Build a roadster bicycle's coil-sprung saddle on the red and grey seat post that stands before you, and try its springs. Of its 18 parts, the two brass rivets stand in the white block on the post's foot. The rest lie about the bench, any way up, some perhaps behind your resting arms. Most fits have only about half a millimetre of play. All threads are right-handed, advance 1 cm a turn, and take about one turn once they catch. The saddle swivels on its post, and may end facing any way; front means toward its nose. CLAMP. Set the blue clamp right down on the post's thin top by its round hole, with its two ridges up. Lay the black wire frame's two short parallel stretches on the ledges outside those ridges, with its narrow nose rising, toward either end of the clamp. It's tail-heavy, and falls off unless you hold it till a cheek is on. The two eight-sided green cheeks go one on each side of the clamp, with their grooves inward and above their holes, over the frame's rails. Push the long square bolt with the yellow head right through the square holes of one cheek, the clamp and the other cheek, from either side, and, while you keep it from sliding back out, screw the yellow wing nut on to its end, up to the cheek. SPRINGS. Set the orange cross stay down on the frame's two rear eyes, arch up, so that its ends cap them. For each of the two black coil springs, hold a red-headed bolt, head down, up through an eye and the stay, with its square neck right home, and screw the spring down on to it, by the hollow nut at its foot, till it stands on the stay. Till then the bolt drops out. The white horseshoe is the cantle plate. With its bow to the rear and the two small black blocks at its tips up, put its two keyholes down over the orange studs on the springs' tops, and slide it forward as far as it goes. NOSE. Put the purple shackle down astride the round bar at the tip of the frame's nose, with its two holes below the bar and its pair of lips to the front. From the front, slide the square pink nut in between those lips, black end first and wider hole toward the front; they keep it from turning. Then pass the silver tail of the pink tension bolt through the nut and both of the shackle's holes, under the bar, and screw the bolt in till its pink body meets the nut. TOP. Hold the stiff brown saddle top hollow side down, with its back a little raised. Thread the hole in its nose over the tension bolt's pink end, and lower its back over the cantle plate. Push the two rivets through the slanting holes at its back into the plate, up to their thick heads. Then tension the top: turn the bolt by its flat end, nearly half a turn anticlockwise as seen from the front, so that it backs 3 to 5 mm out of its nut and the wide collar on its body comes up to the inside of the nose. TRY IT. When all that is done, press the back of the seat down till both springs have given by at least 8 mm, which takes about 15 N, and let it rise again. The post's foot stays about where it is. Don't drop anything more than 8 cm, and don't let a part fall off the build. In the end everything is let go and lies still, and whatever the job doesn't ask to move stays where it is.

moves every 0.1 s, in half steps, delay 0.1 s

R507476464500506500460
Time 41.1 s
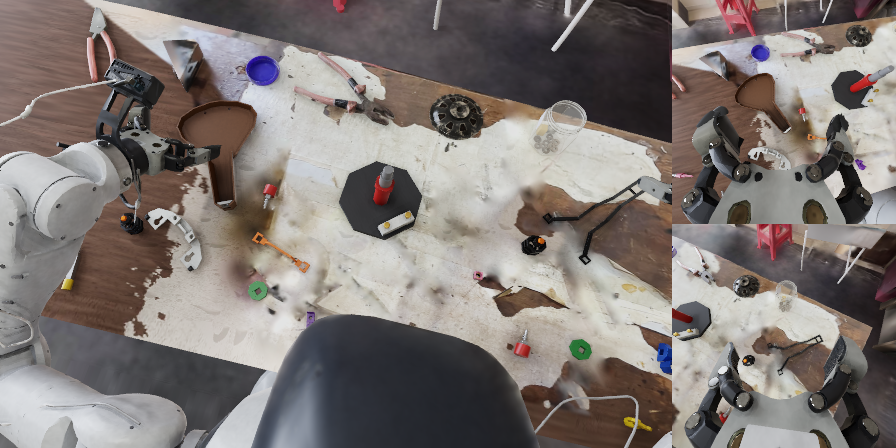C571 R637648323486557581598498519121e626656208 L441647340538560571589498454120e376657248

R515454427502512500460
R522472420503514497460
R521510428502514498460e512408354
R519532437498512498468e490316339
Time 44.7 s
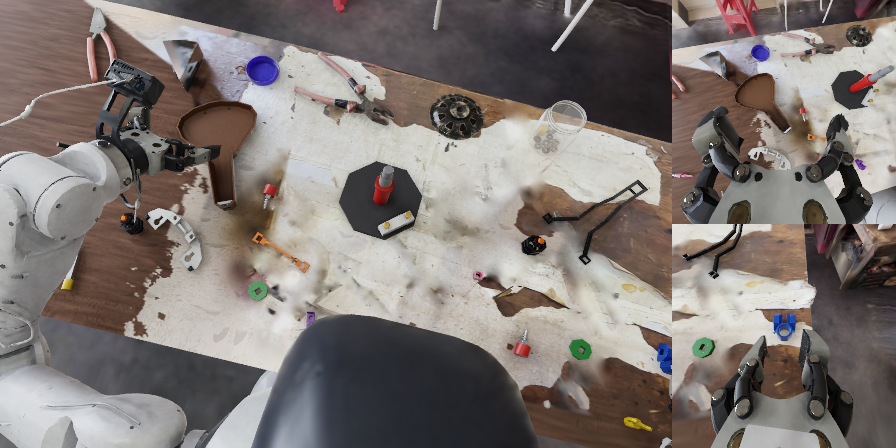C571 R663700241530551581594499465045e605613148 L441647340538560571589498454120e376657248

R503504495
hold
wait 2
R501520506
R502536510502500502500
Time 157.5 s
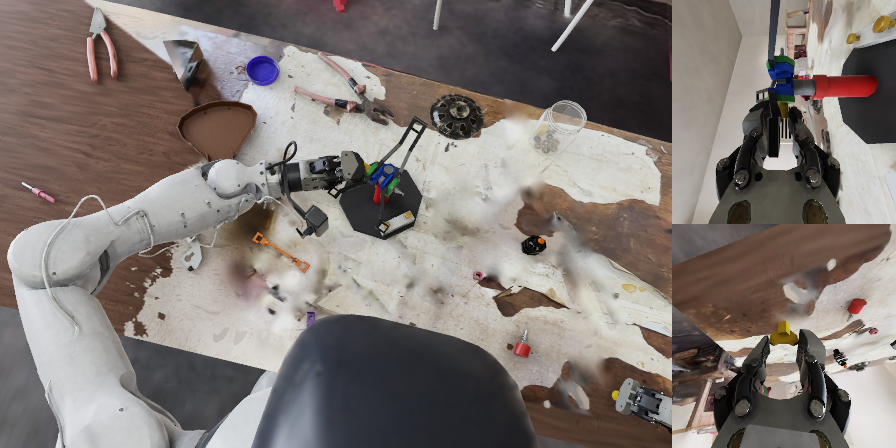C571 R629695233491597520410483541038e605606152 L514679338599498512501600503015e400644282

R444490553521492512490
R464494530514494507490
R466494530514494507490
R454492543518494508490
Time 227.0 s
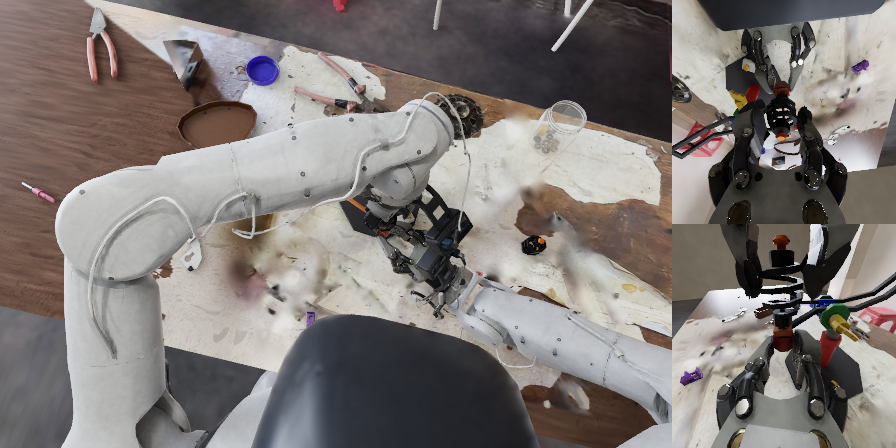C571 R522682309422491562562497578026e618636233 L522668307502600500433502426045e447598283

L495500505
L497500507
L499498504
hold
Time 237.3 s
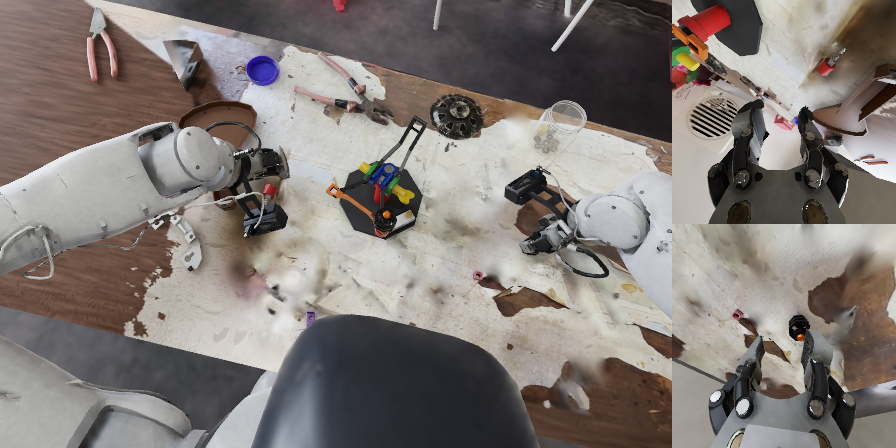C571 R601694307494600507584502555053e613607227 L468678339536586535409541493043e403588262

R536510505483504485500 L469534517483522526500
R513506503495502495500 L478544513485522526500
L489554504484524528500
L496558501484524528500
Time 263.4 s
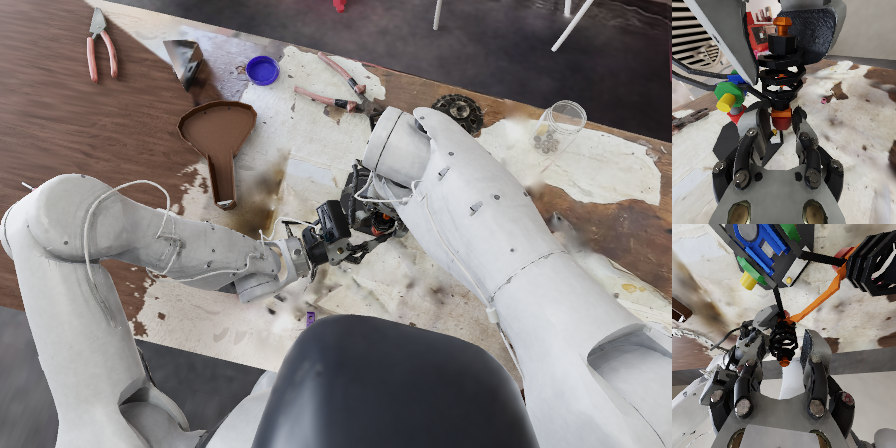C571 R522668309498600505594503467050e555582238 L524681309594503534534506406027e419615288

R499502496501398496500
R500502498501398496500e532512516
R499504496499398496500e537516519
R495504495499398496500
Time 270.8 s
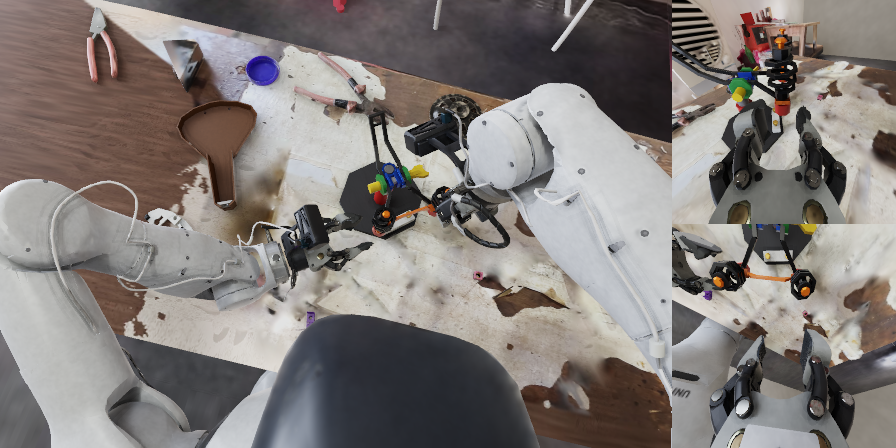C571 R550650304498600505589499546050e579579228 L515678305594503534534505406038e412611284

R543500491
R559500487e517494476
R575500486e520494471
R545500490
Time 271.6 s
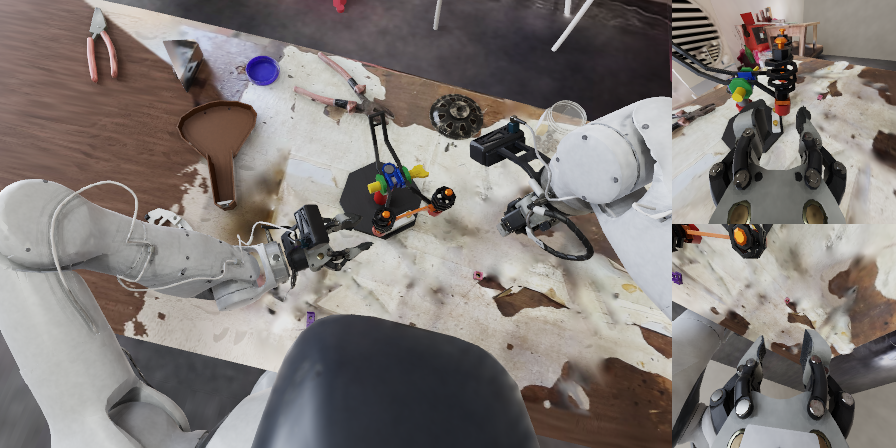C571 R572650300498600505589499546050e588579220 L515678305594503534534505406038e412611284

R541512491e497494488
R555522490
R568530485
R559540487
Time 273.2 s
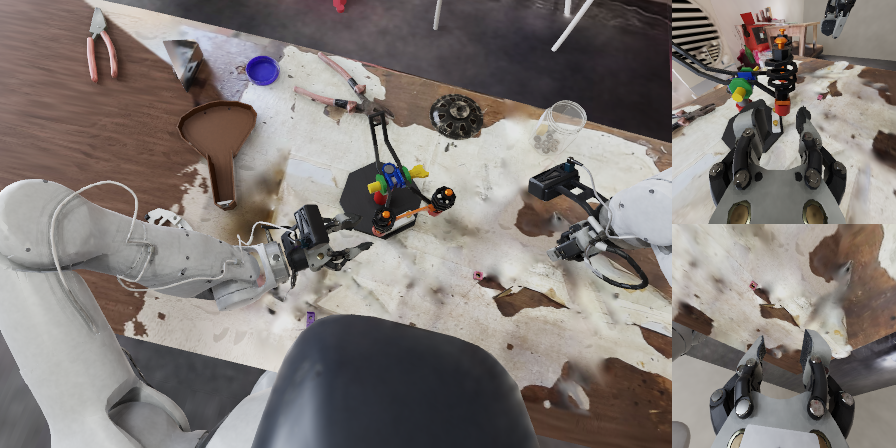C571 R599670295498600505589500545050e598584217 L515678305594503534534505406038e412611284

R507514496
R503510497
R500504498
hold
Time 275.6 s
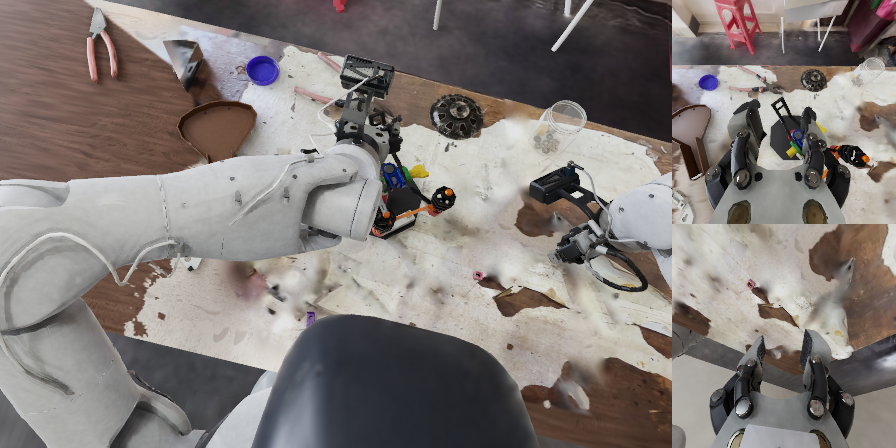C571 R600672295498600505589500545050e598585217 L520646348527551581595497470052e433583271

L503542542491484506500e573498499
L504534538495486507500
L502526530497488505500
L501532514497494503500
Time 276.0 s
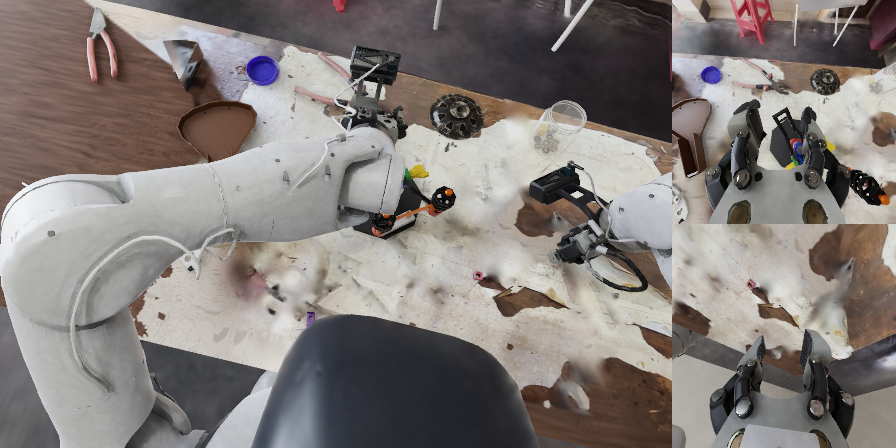C571 R600672295498600505589500545050e598585217 L521653356517556581598499480052e445584272

L499530504e530494489
L498526500e533488481
L495512503
L494512501
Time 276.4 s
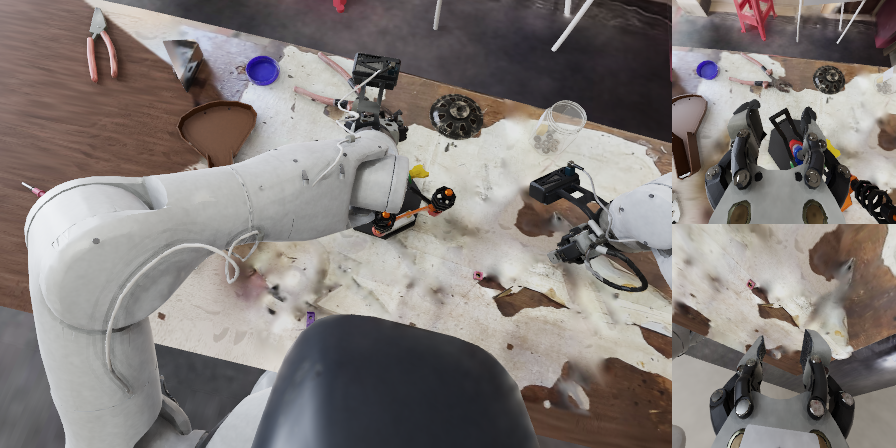C571 R600672295498600505589500545050e598585217 L521658357515557580598499482052e451584272

L498516498
L500520498e523496491
L500520498e526494488
L498508500
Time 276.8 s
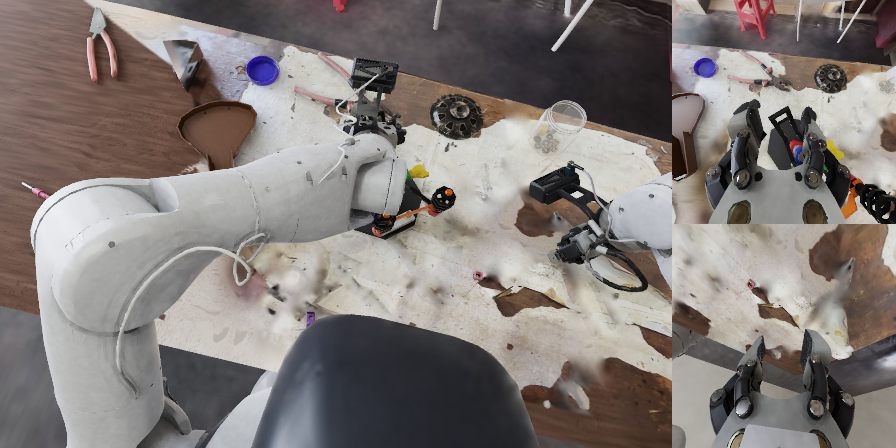C571 R600672295498600505589500545050e598585217 L521661357515558580598499482052e453584271

L496504501
hold
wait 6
L511500502500506500500
L519500504500514500500
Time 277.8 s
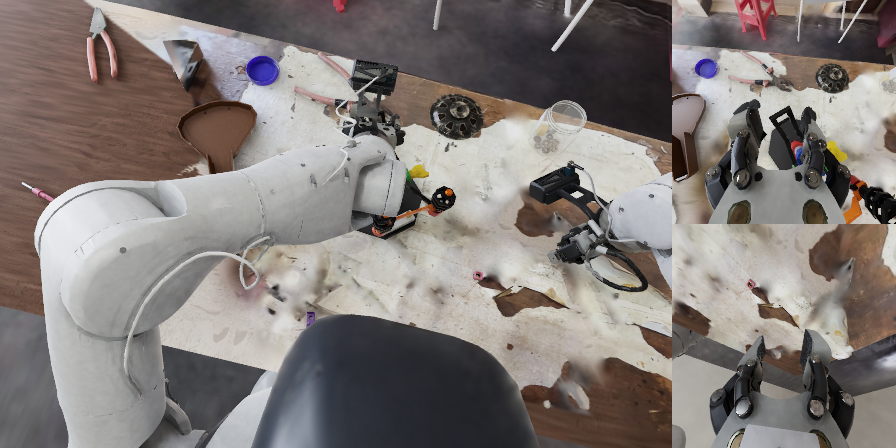C571 R600672295498600505589500545050e598584217 L521662357516558580598500481052e454584270

L524500507500520500500
L526500507500520500500
L533500503500526500500
L539500500500532500500
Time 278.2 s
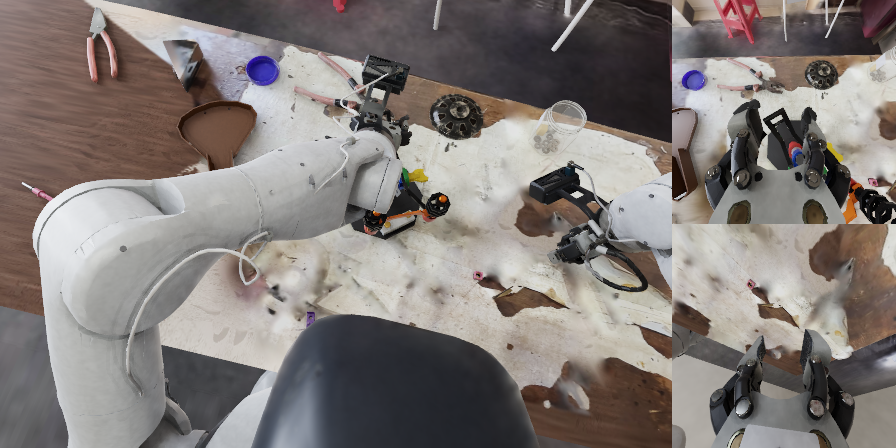C571 R600672295498600505589500545050e598584217 L527662358527557577594501466052e454584271

L541500493498532498500
L539502492498532498500
L536500488500532500500
L534502485500532500500
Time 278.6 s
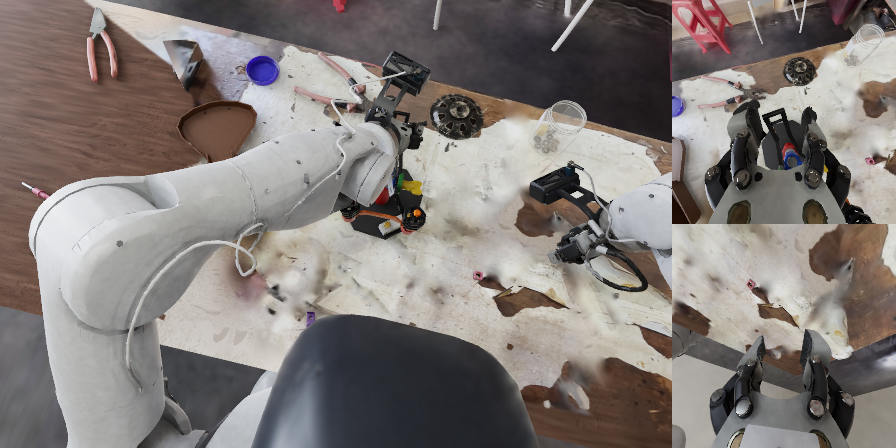C571 R600672295498600505589500545050e598584217 L537661355548558566581500442053e452584272

L533502481500532500500
L532502477498532498500
L527502474498532498500
L523500473500532500500
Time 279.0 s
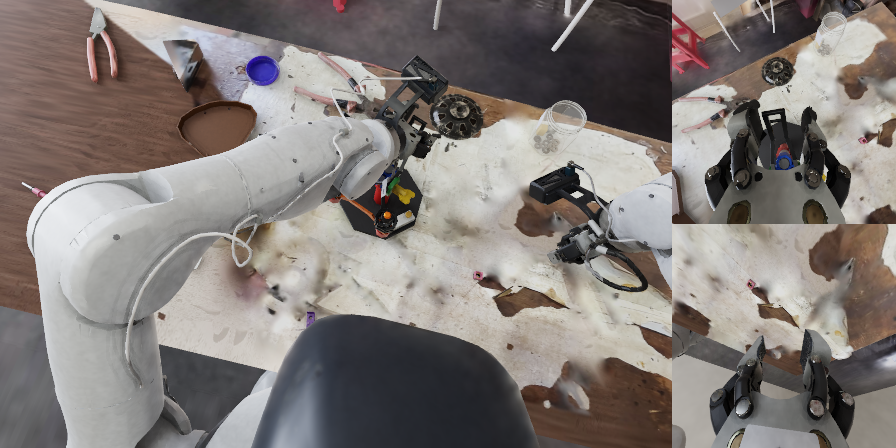C571 R600672295498600505589500545050e598584217 L543662350561558554566500425053e451585273

L520500469500532500500
L517500466500532500500
L511502465500532500500
L508500463500532498500e479512515
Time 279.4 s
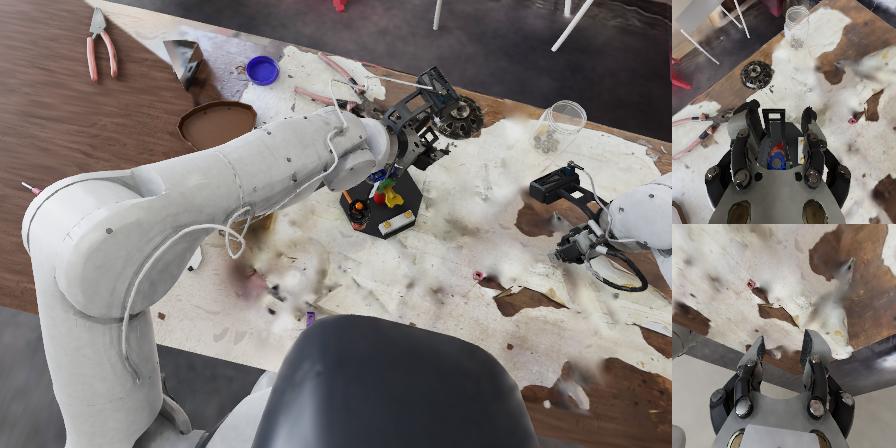C571 R600672295498600505589500545050e598584217 L547662343572558538546501411053e449586274

L505500464500530498500e477512515
L502500463498532498500
L499500459498532500500
L494498462500532498500
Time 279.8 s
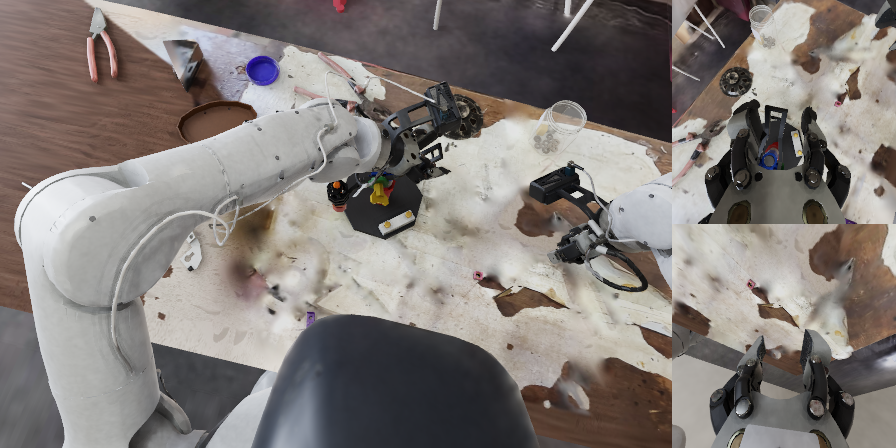C571 R600672295498600505589500545050e598584217 L548662334579558518523500403053e446588276

L489498466500530498500
L484500475500526500500
L488500482500518500500
L489500488500514498500
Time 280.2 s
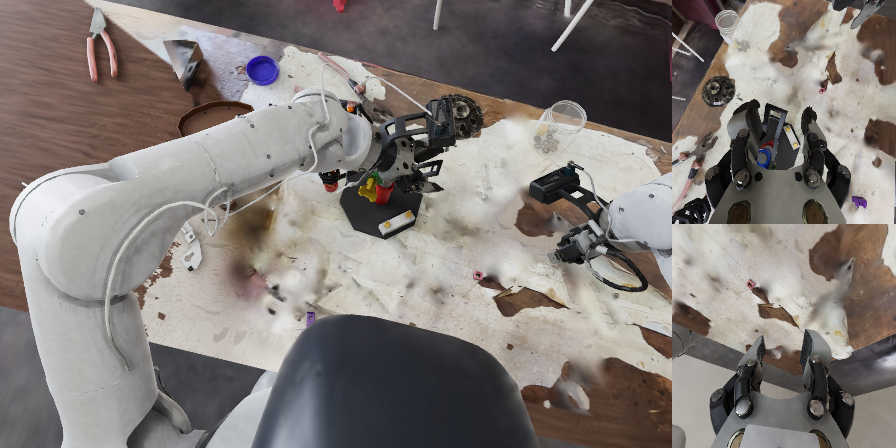C571 R600672295498600505589500545050e598584217 L545662326581558501501500400053e443589278

L489500488500514498500
L490500492500512500500
L494500493500508500500
L496498493500508498500e482514512
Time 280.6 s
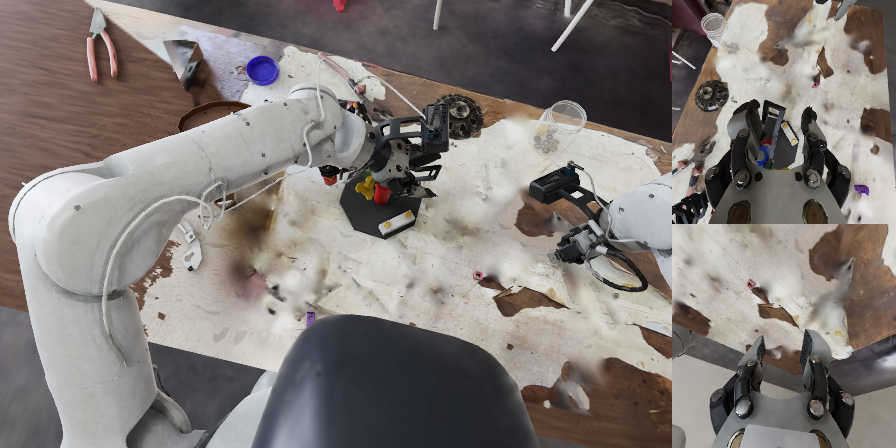C571 R600672295498600505589500545050e598584217 L543662324581558494492500400053e442591279

L494498491500508498500e480518512
L494498493498508498500
L494500493498508500500
hold
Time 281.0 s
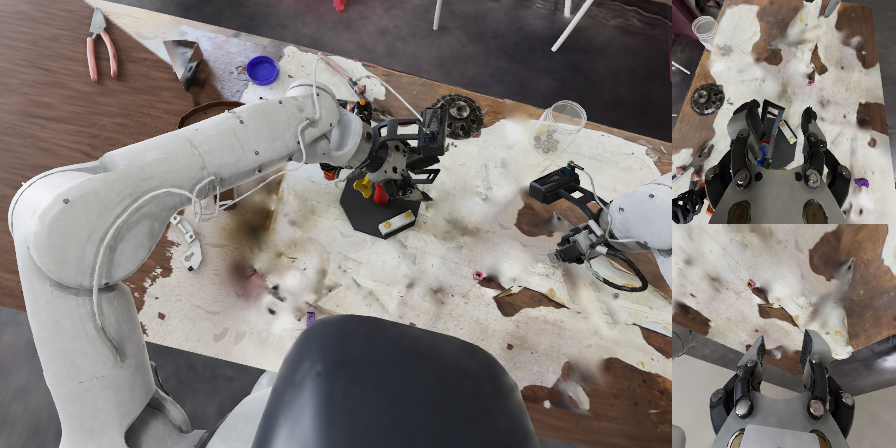C571 R600672295498600505589500545050e598584217 L542662322581558488486500401053e439592280

hold
hold
hold
L503470505
L509442512
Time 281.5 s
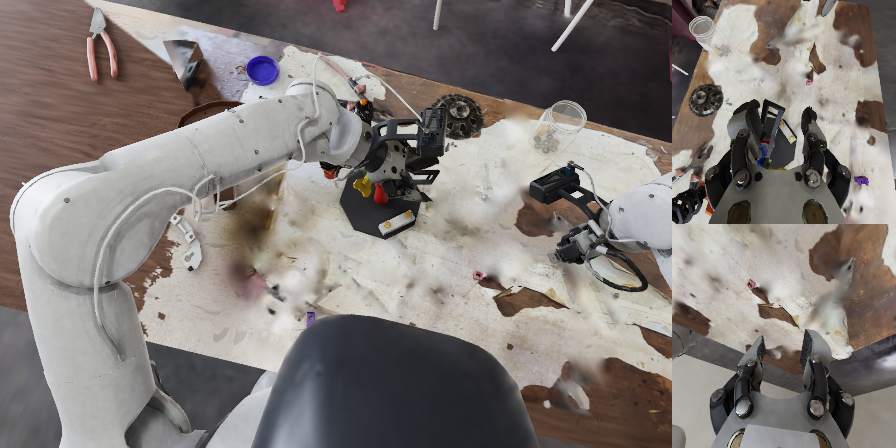C571 R600672295498600505589500545050e598584217 L541661322580558487485499401053e439592280

L486456493511498504484
L456488468518498506484e442466469
L443504453514498509489e429468466
L447506452512496508500
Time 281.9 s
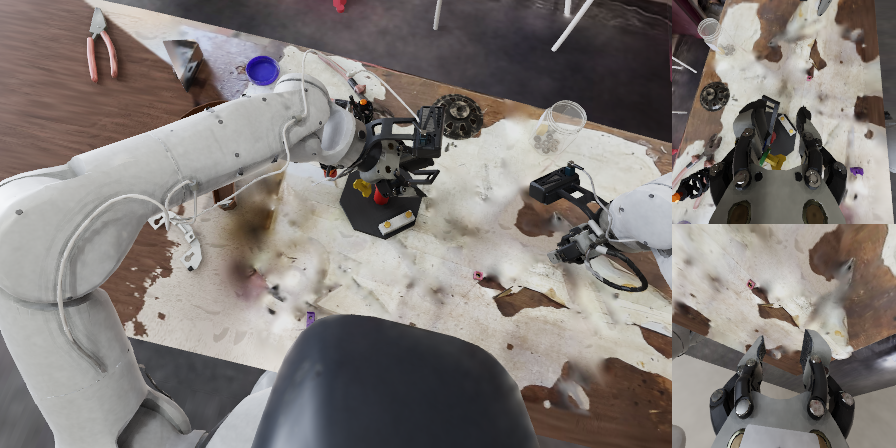C571 R600672295498600505589500545050e598584217 L536656319578562492486506401038e433587276

L447510452514498509500
L443514453514496509500
L463506469510498506500
L462508467510498506500
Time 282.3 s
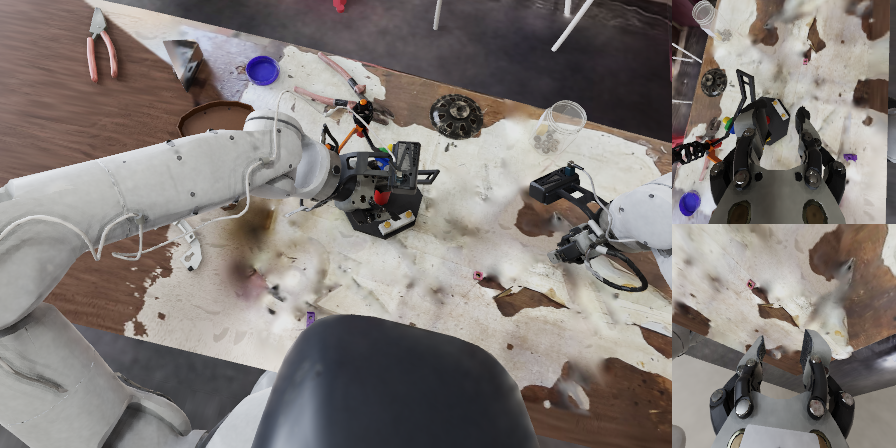C571 R600672295498600505589500545050e598584217 L526659310575567500487514402036e422582268

L451512463512496508500
L443516453512496510500
L463508471510498506500
L459510480510500506500e462502477
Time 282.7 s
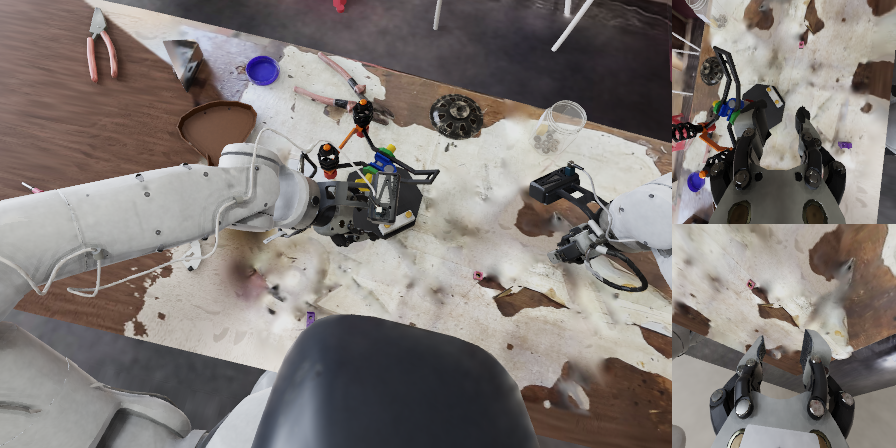C571 R600672295498600505589500545050e598584217 L517662303571570507489521403036e415579261

L443518484512500508500e451506474
L434520477512500510500
L432522486512502510500
L431522494512504510500
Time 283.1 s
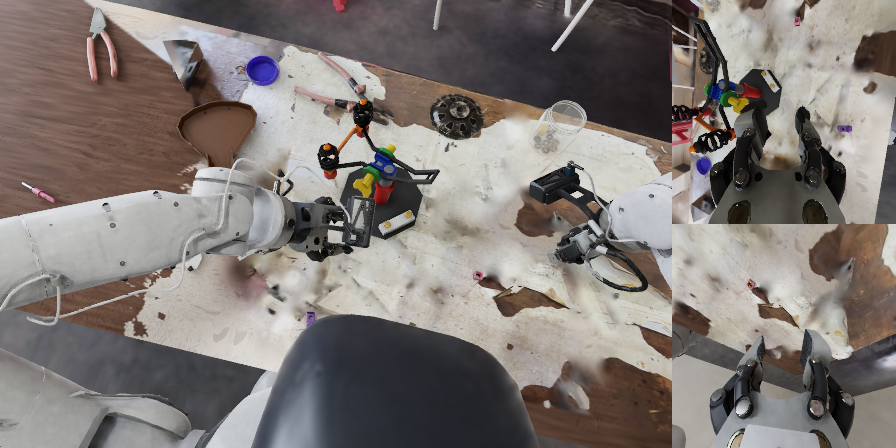C571 R600672295498600505589500545050e598584217 L505666299566574512486528405036e406580255

L432524498510504510500
L457514499508502507500
L457514499508502507500e464520483
L440520499510506508500e452528478
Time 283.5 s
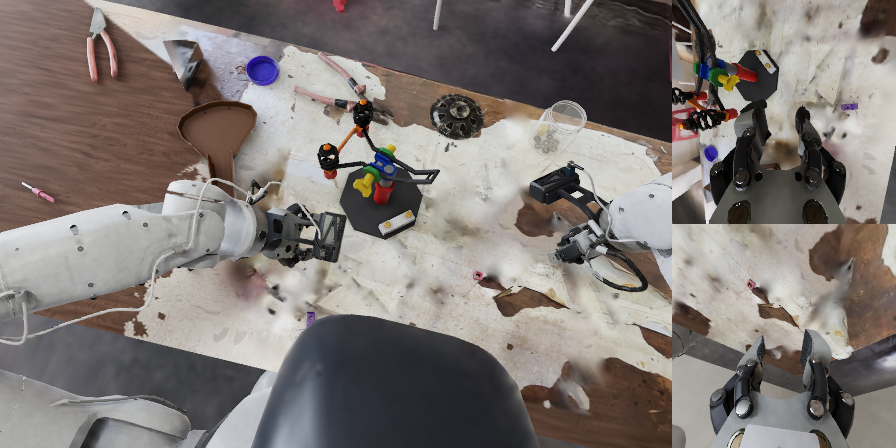C571 R600672295498600505589500545050e598584217 L494670299561577516481534408036e399582250

L434522496508506509500
L456512497505502505500
L457514499505504505500
L442520498506508509500
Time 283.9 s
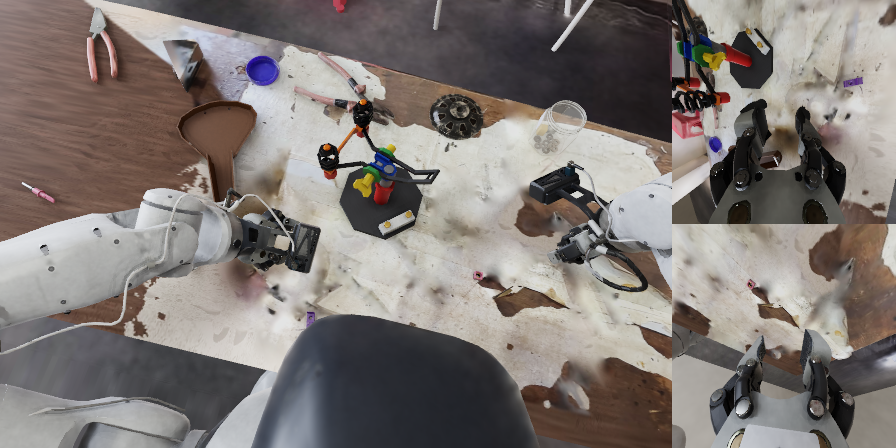C571 R600672295498600505589500545050e598584217 L482675299557580518475538411036e391587246

L434524498506506509500
L457512499505504505500
L458512497503504505500e471528478
L442518498504508509500e468532474
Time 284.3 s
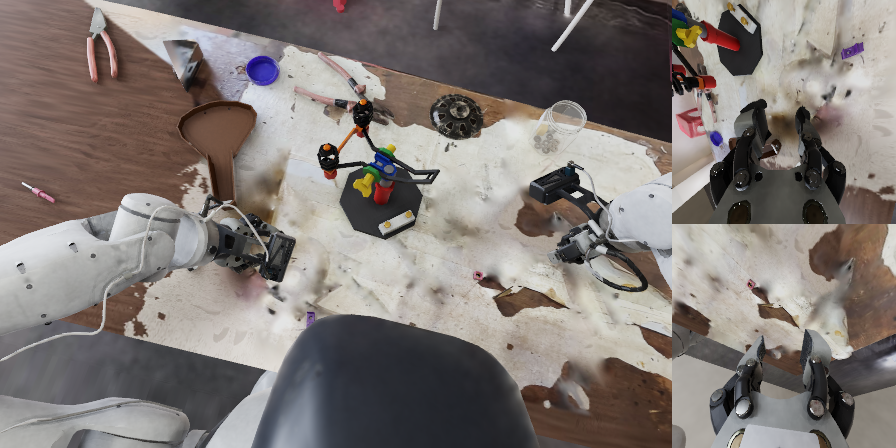C571 R600672295498600505589500545050e598584217 L471679298553583518467539414036e384592241

L436522499504510509500
L460512503503506503500
L457514501501506504500
L441520500502510510500
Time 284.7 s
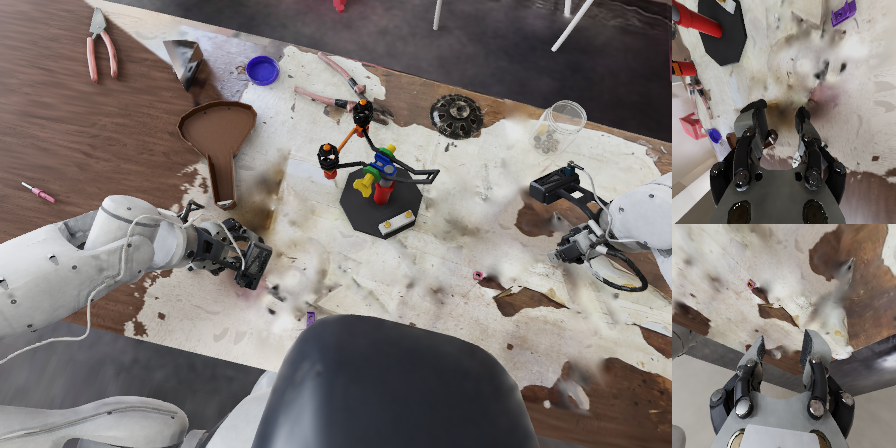C571 R600672295498600505589500545050e598584217 L460683298549586516459539418036e380596236

L431522503502508510500e503490477
L455512501501504506500e509480486
L453514502500504508500
L441520500500510508500
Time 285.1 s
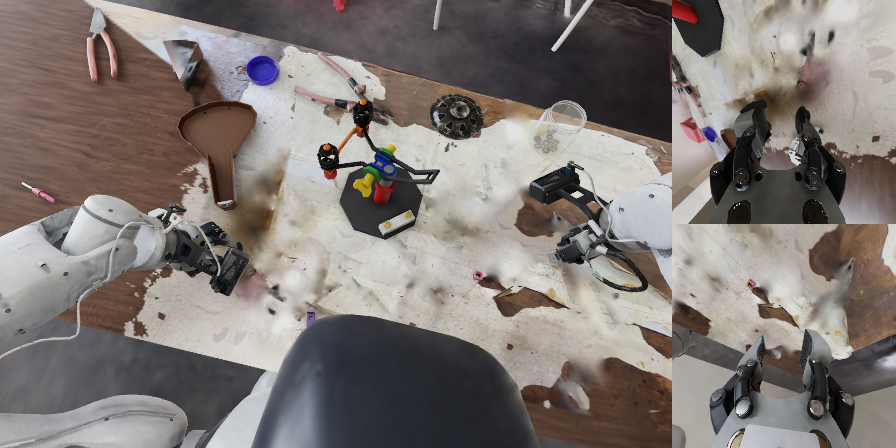C571 R600672295498600505589500545050e598584217 L449687297545589514451537421036e380595233

L429524501498510509500
L453514502499504506500e514480499
L459514519497504507500e515484521
L449522531492510510500
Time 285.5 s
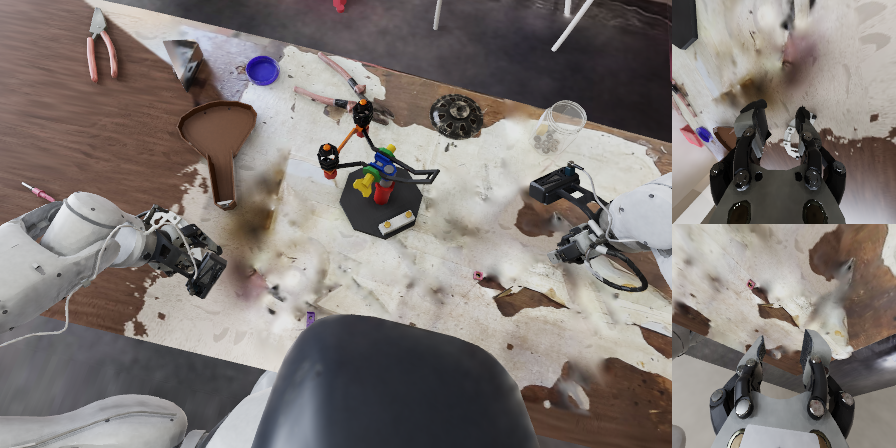C571 R600672295498600505589500545050e598584217 L438691298540591510444533424036e381594232

L441526541490512510500
L467516528495506503500
L472514533495504503500e519494543
L465518544493510508500e530492561
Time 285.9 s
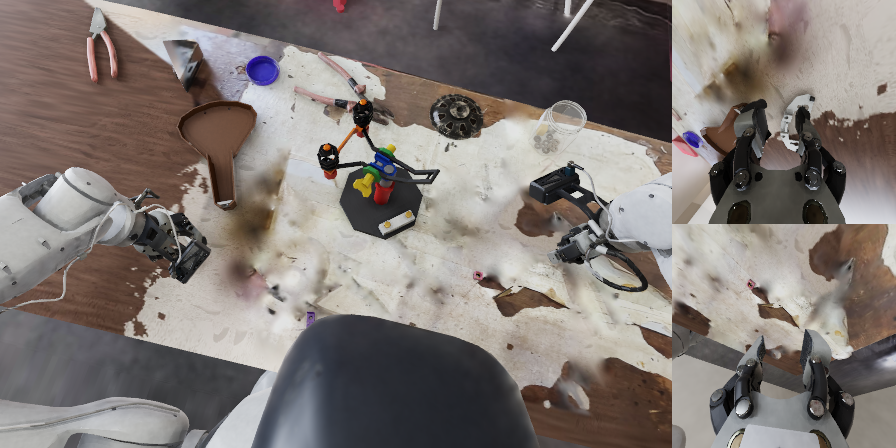C571 R600672295498600505589500545050e598584217 L429695304536593502437526426036e382595240

L454522553492510512500
L469516535493506506500
L476514532495506505500
L476512530497506505500
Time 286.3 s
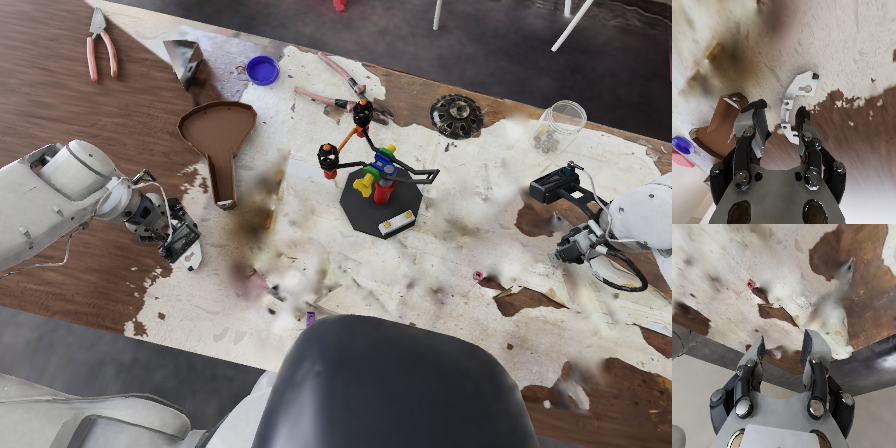C571 R600672295498600505589500545050e598584217 L422698312531595495432519430036e386595251

L477510527497504505500
L482510522497504503500e523496532
L486508519e522496528
L487506515499502504500
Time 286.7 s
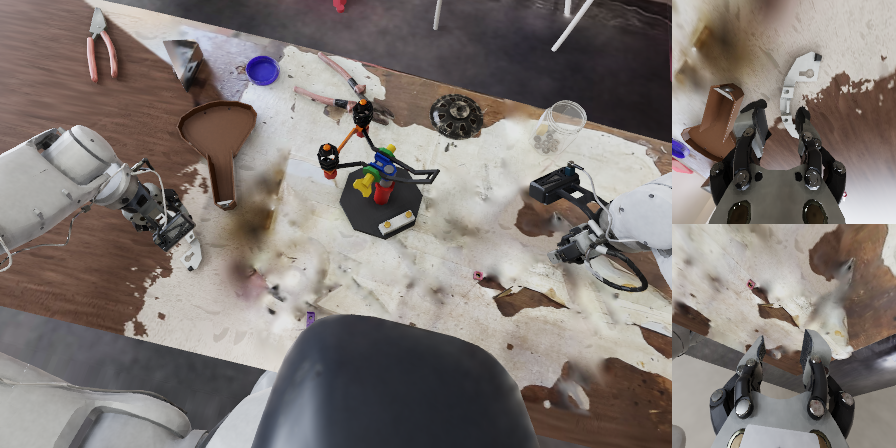C571 R600672295498600505589500545050e598584217 L418700317529595492429516431036e390596257

L490504512498502502500
L494502510498504502500
L492504510
L492502512
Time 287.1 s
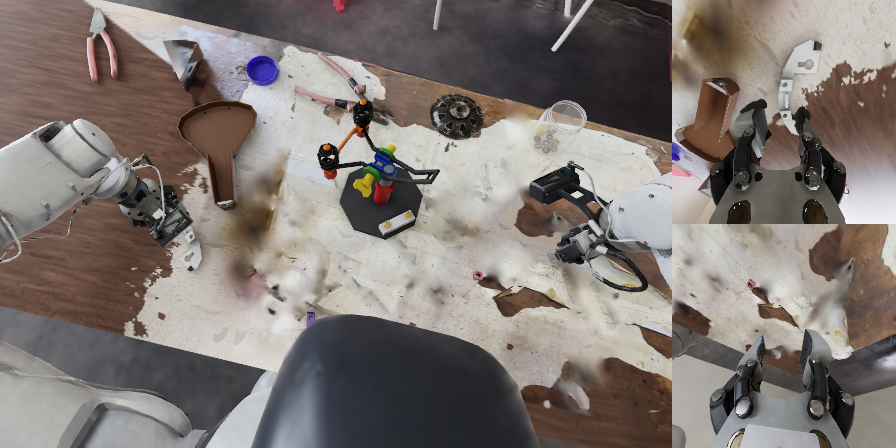C571 R600672295498600505589500545050e598584217 L416701319527596490428514432036e392596261

L492504512498502500500
L497502507
hold
hold
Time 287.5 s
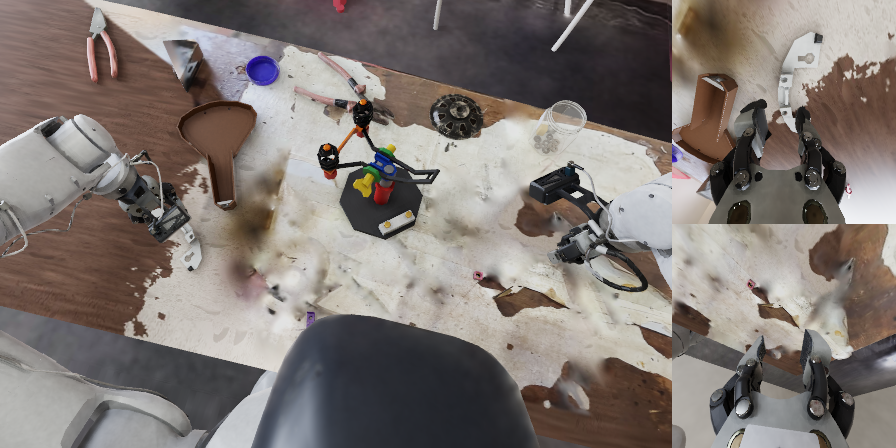C571 R600672295498600505589500545050e598584217 L415702320526596489427512433036e393597263

hold
L502518502502500500500
L506534499504498499500
L507536492
L507530494
